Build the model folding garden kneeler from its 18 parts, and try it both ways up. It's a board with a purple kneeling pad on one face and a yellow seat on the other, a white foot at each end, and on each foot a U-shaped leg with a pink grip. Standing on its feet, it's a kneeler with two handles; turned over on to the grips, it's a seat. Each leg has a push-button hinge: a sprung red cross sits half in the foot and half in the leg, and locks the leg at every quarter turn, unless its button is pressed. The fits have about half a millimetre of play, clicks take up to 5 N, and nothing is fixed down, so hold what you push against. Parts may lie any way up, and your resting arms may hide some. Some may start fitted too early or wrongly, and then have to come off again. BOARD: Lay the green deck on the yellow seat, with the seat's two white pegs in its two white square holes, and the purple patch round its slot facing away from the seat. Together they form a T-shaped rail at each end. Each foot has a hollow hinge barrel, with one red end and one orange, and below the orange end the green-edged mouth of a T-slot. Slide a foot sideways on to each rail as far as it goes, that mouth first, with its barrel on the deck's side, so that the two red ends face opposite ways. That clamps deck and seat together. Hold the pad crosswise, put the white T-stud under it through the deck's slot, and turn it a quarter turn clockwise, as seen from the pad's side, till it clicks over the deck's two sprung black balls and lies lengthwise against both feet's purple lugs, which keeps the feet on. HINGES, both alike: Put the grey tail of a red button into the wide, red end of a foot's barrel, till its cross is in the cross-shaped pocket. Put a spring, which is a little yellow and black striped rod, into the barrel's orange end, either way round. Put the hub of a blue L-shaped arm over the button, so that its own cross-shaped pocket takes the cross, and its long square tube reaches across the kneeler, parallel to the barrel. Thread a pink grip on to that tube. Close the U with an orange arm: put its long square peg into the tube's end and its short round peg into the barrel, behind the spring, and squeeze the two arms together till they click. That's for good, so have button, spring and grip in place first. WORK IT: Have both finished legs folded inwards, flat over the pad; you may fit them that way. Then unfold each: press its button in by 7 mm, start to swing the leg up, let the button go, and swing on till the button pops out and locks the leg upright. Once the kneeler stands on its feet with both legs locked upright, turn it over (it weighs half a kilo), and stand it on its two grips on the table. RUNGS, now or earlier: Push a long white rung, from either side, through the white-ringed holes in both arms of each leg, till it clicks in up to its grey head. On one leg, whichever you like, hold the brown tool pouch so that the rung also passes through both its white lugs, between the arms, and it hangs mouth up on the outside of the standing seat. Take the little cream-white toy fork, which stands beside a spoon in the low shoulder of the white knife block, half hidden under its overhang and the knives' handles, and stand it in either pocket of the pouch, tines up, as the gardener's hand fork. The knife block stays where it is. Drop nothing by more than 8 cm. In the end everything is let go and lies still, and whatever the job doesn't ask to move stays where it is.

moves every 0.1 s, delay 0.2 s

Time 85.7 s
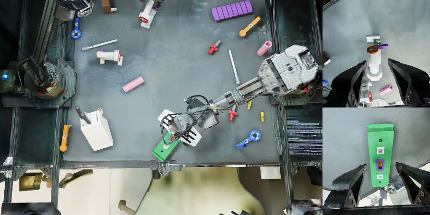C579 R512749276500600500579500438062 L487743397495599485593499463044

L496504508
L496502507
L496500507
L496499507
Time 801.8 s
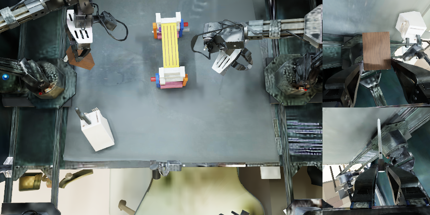C579 R572718328568571480557465574013 L428709335473586457537468413057

R491494501481503512490 L515496478517514509490
R491495501481503513490 L516497478518514508490
R492497500482504514490 L518498479518514506490
R494497500482504515490 L519498479519513505490
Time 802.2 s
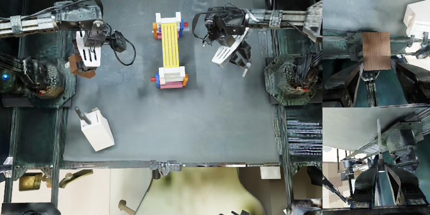C579 R570717328561569460562491578013 L431707326457588479523488403057

R494498500484504517490 L520499480520513503490
R493497500485504518490 L521499480520513501490
R493499500486504519490 L522500480520513499490
R493499500487505520490 L522501481521512498490
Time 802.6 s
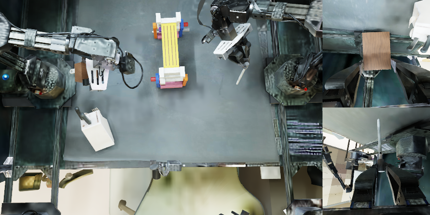C579 R569718328548565441566518573013 L436706319449586506506510401057

R493500500489505522490 L523502481521512496490
R493501501490506522490 L524503482521512494490
R493503501492506523490 L525503483520512492490
R493504501493506523490 L525503483520512491490
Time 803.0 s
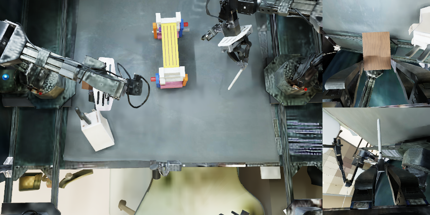C579 R567719327530563428563544564013 L443707312453582533490532406057

R493504501495506524490 L526504484519512490490
R493505502496506524490 L526504484519512488490
R492506502497506524490 L527505485517512486490
R492507502498507524490 L527505485517512485490
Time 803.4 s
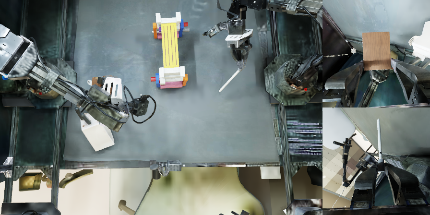C579 R566722327509560420553565554013 L450709307466575557479553418057

R492508502500507524490 L528506486516512484490
R492509503502508524490 L528506487515512483490
R492510503504508524490 L529506488513513481490
R492511503505508523490 L528507489512513481490
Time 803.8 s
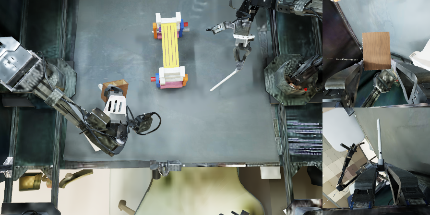C579 R565726328487556418538579548013 L457711302485566574476570433057

R493512503506508522490 L528508491512513481490
R493512504508508522490 L527509492511513480490
R493514505509509522490 L527509493510514480490
R493515505510509521490 L527509493509514480490
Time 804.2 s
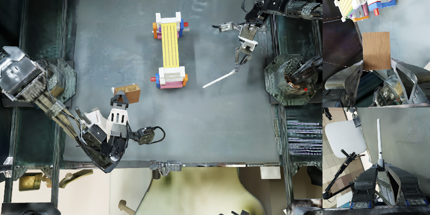C579 R563731328465553423520585549013 L466714299509555583482583447057

R494517505511509520490 L528510494508514479490
R494518504512510519490 L529512496507514479490
R494518505512509516490 L532516501505512484490
R495519504511509513490 L535520504504509489490
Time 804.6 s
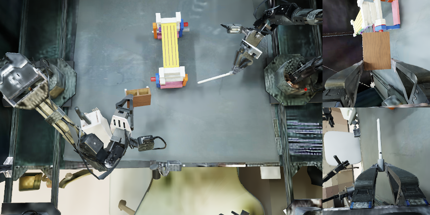C579 R562738328445550433504581558013 L474718298533542584493590457057

R496517504509507510490 L531519506502505492490
R493513502507506508490 L528523509501502494490
R491511500505505507490 L525528509501501495490
R490509498505504506490 L523529508501501496490
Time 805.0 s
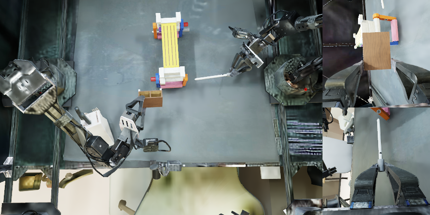C579 R561744329431548445497573568013 L483726300545535582498592461057

R493506497503502504490 L517519505500501497490
R494502496 L511516503500500497490
R494500496 L508515501499500496490
R494500496 L506515501499500496490
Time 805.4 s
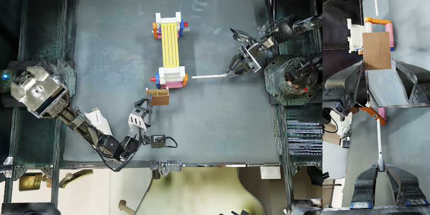C579 R559747329426546452497570572013 L488735303545534582498593463057

R495500496 L506513502500501496490
R495500497 L506511502500500497490
R496499497 L505509503
R496499497 L504506503500500497490
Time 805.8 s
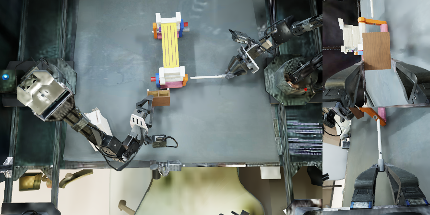C579 R557747328425546452497570571013 L489740303546535582499592462057

R497499498 L504505502500500497490
R498499499 L504505503500501497490
R498499499 L504505504500500497490
R498499498 L503505504500500497490
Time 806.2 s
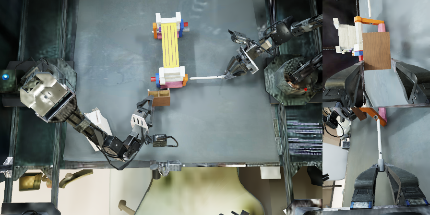C579 R557748328425546452497570571013 L489743304545535582498592462057

R498499499 L504504503501500497490
L504502502501500497490
L504500501500500497490
R499499501 L504499501500500497490
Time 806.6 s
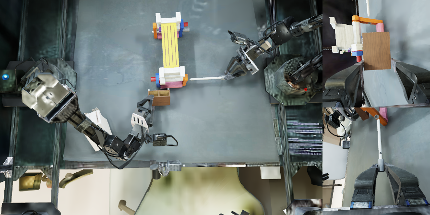C579 R557748327426546451496570572013 L489745305546535582499592462057

L504499501500500497490
R499499501 L504499501500500497490
L503499501
hold
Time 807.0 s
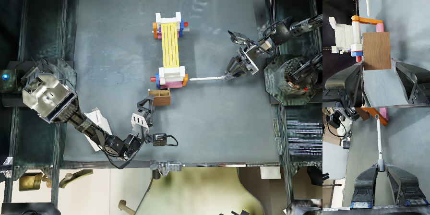C579 R557748327426546451496570571013 L489745305546534582499592462057

hold
hold
hold
hold
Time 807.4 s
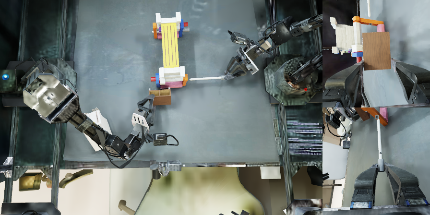C579 R557747327426546451496570572013 L490745305546533582500593462057

R499500500
R498500500
R497500499
R496500498
R496501497
R496501497
R497501498
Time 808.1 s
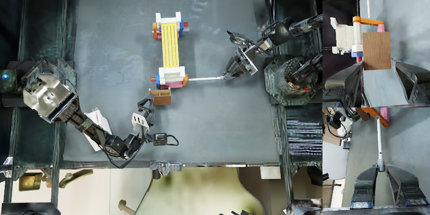C579 R555747326426545451495570572013 L490745305546533582501593462057

R498501499
hold
hold
hold
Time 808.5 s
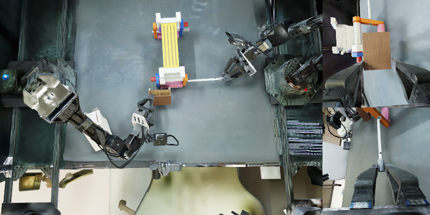C579 R554747326426545451495569572013 L490745305546533582501593462057

hold
R499501500
hold
R497500500
R496500500
R495500499
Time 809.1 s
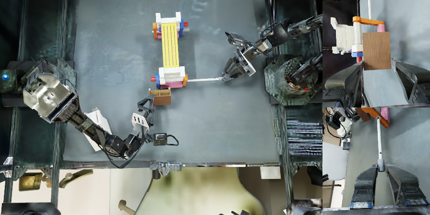C579 R554748326426546451496569572013 L490745305546533582501593462057

R495501499
R494500500
R494500500
R496500500
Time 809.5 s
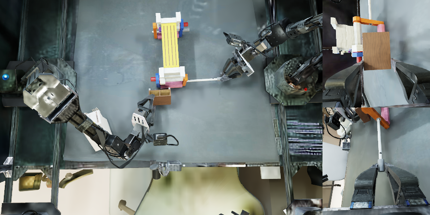C579 R552748325426546451495569572013 L490745305546533582501593462057

R497500500
R497500500
R498500499
hold
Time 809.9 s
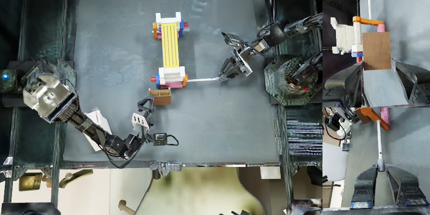C579 R551748326426546451495569572013 L490745305546533582501593462057

hold
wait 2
L505501500
L510502501
R499500501 L521502502499501499490
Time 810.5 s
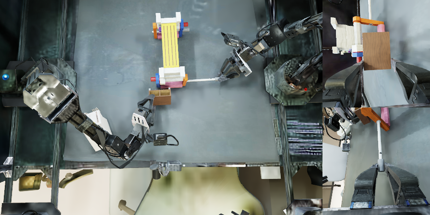C579 R551748325426546451495569572013 L490745305546533582501593462057

L527503503
L521502503
L517502505
L516502506500502500490
